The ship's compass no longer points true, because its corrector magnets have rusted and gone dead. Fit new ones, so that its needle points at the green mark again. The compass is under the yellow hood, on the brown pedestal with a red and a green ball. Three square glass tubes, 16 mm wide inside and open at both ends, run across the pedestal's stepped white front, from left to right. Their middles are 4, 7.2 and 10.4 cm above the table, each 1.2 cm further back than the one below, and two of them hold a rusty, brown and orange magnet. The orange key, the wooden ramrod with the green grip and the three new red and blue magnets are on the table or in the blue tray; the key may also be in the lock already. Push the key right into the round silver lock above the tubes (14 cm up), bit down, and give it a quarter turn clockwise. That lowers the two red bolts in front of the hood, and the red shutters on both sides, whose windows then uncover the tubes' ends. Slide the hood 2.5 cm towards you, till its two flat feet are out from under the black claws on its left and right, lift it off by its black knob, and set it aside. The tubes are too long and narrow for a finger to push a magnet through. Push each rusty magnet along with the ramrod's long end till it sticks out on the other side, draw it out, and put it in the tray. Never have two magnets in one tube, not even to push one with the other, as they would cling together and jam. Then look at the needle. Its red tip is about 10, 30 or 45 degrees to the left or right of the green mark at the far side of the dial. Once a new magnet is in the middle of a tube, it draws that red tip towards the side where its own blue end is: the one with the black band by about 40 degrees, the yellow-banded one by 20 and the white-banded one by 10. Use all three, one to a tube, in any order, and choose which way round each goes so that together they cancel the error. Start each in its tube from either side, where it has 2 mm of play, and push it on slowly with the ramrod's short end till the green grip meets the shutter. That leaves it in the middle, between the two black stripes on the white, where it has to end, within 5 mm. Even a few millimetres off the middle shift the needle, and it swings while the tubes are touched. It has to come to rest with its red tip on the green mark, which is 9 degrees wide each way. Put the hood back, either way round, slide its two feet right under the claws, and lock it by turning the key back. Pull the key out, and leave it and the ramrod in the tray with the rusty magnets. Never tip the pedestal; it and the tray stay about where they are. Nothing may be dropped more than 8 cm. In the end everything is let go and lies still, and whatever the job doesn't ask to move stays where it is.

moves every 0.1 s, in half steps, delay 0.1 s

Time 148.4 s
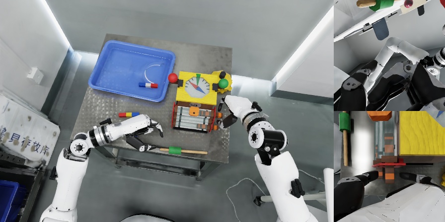C566 R542674323458591506513500599024e578654231 L489672300580502440556458572034e412689236

R500502498500500500493
R500502498500500500492
R500502498500500500492
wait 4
R504500499
R508500499
R512500498
R508502499
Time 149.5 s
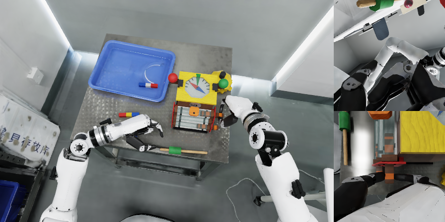C566 R543674323459591506513499599013e578654230 L489672300580502440556458572034e412689236

R508502499
R508500499
R512500498
R508500499
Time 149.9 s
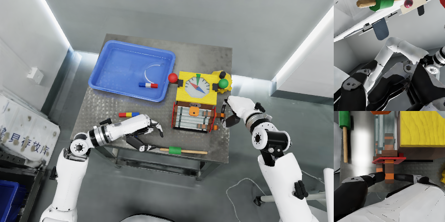C566 R545674323459591506513499599013e579654230 L489672300580502440556458572034e412689236

R508500499
R508500499
R512500498
R508500499
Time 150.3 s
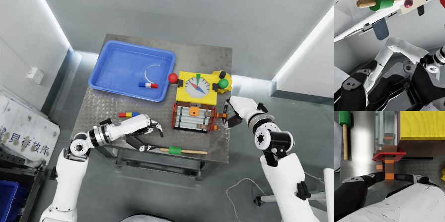C566 R546674323459591506513499599013e579654229 L489672300580502440556458572034e412689236

hold
hold
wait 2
R525500497 L491498505487496492500
R551500493 L485494510472492484500
